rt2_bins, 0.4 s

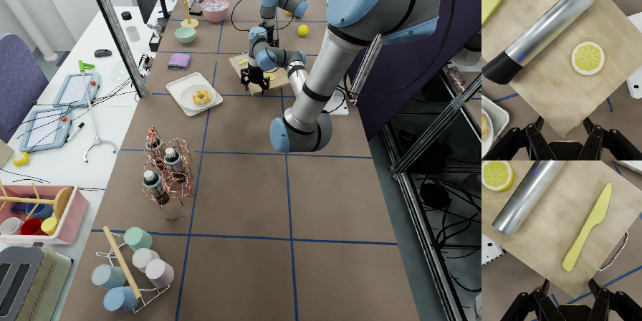R 294 -273 94, -1 -2 -100, 88 -47 0, 85. L 357 67 93, 0 2 -100, -94 35 1, 84. Camera 389 1110 1006, 3 -56 -83, -100 -3 -1

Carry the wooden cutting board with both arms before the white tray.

0 127 175 124 128 128 117 47 140 172 125 128 128 117 74
